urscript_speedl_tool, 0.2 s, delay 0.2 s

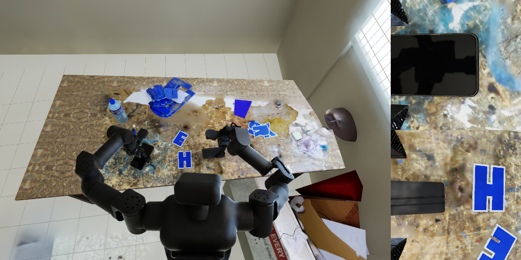R 103 1223 511, -34 94 -4, -9 0 100, 105. L -369 1307 481, 0 100 0, 92 0 -40, 105. Camera 1311, -1 88 47, 100 1 0

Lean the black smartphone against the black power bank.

speedl(in_tool([0.000, 0.000, 0.000, 0.00, 0.00, 0.00]), a=5) # right
rq_move(0) # right
speedl(in_tool([-0.002, 0.005, 0.006, 0.00, 0.00, 0.04]), a=5) # left
rq_move(96) # left
